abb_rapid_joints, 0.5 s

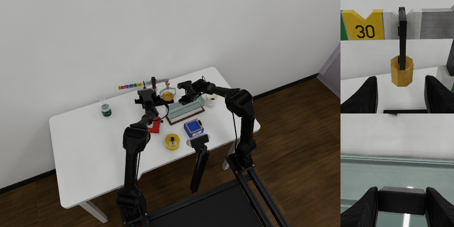R joints 19 108 -76 1 43 11, 414 -178 118, 30 12 -95, 8 -99 -10, 38. L joints -33 129 -87 -50 -33 39, 553 26 157, 95 -16 -26, -17 -99 0, 39. Camera -316 243 1181, 53 -23 -81, -40 -92 0
T_ROB_R: MoveAbsJ [18.5,107.7,-76.0,1.0,42.7,11.4], vmax, fine, tool0;
T_ROB_R: g_MoveTo 37.6;
T_ROB_L: MoveAbsJ [-32.7,129.1,-87.3,-49.5,-33.2,38.9], vmax, fine, tool0;
T_ROB_L: g_MoveTo 39.0;

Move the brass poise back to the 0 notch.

T_ROB_R: MoveAbsJ [18.6,109.3,-74.9,1.6,40.8,11.3], vmax, fine, tool0;
T_ROB_R: g_MoveTo 24.8;
T_ROB_L: g_MoveTo 40.1;
